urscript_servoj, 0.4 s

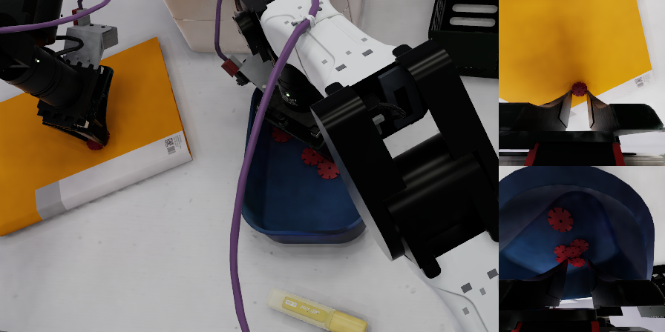R joints 33 138 117 -65 -4 -26, 381 -63 19, 2 9 -100, 86 -51 -3, 42. L joints -2 114 83 -45 1 11, 392 295 38, 23 -2 -97, -23 -97 -3, 30. Camera 4 -194 689, 43 31 -85, 14 -95 -27
servoj([0.5822, 2.4020, 2.0427, -1.1350, -0.0694, -0.4548]) # right
rq_move(126) # right
servoj([-0.0363, 1.9919, 1.4408, -0.7803, 0.0143, 0.1922]) # left
rq_move(161) # left

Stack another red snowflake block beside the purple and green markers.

rq_move(128) # right
servoj([-0.0379, 1.9807, 1.4377, -0.7847, 0.0201, 0.1958]) # left
rq_move(195) # left
